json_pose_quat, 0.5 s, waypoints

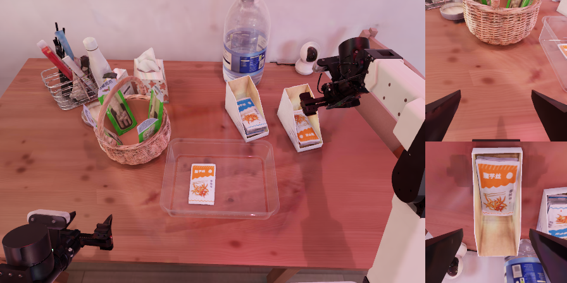R 492 -306 146, 41 9 -91, -22 98 -1, 79. L 216 271 91, 81 -14 -57, -13 -99 6, 88. Camera -20 0 696, 59 -2 -80, -3 -100 0
{"right": {"position": [0.492, -0.306, 0.146], "rotation": [0.213, -0.108, 0.971, 0.021], "gripper": 0.079}, "left": {"position": [0.216, 0.271, 0.091], "rotation": [0.057, 0.884, -0.045, 0.463], "gripper": 0.088}}

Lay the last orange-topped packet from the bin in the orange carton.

{"right": {"position": [0.457, -0.232, 0.126], "rotation": [0.198, -0.080, 0.977, 0.020]}}
